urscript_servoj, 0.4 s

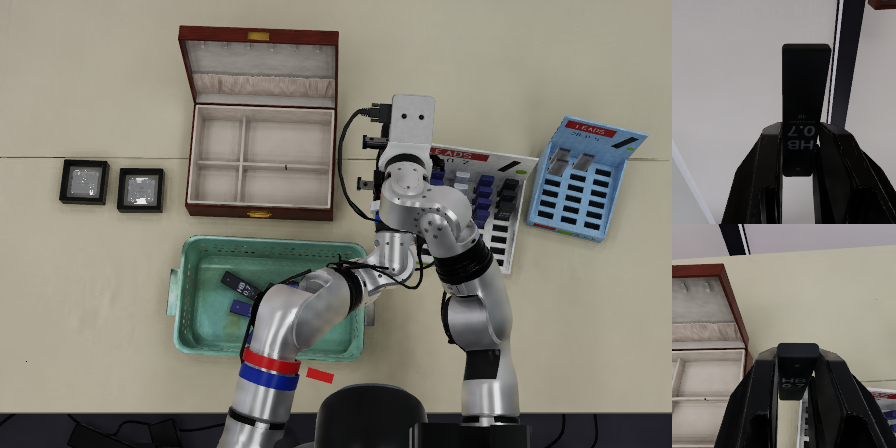R joints -101 -19 20 44 88 59 -64, 455 -37 285, 84 1 -54, -2 -100 -5, 19. L joints -119 9 -135 19 49 47 -59, 444 -36 255, 100 -3 9, 3 100 5, 19. Camera 1 35 1367, 28 1 -96, 3 -100 0
servoj([-1.7694, -0.3262, 0.3549, 0.7722, 1.5315, 1.0230, -1.1188]) # right
rq_move(193) # right
servoj([-2.0772, 0.1645, -2.3516, 0.3285, 0.8568, 0.8196, -1.0261]) # left
rq_move(193) # left

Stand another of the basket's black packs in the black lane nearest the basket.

servoj([-1.7683, -0.3297, 0.3549, 0.7701, 1.5315, 1.0230, -1.1161]) # right
rq_move(230) # right
servoj([-2.0781, 0.1652, -2.3526, 0.3231, 0.8576, 0.8224, -1.0238]) # left
rq_move(30) # left
